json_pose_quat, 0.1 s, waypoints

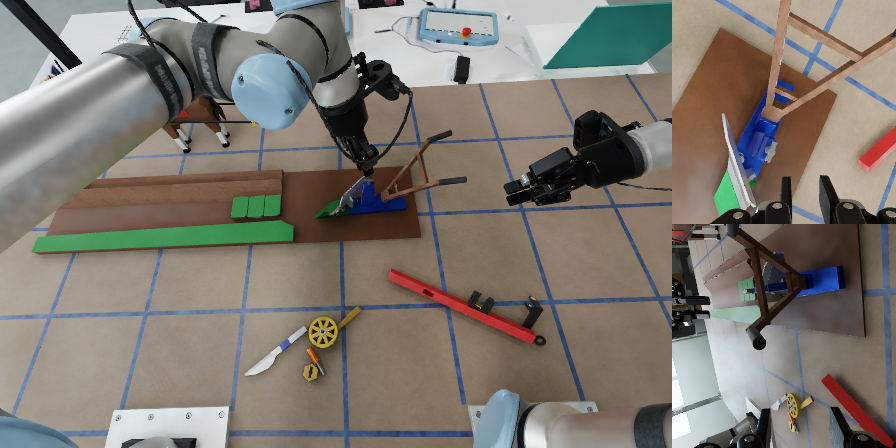R 485 -334 213, -9 86 -49, -12 -50 -86, 43. L 563 -58 211, -15 -29 -95, -86 -43 27, 23. Camera 219 -14 696, 41 3 -91, -2 -100 -5
{"right": {"position": [0.485, -0.334, 0.213], "rotation": [0.498, -0.864, 0.029, 0.071], "gripper": 0.043}, "left": {"position": [0.563, -0.058, 0.211], "rotation": [0.165, 0.846, -0.507, 0.010], "gripper": 0.023}}

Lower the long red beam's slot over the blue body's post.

{"right": {"position": [0.485, -0.335, 0.212], "rotation": [0.499, -0.863, 0.035, 0.074], "gripper": 0.044}, "left": {"position": [0.484, 0.014, 0.251], "rotation": [0.163, 0.894, -0.416, 0.000]}}
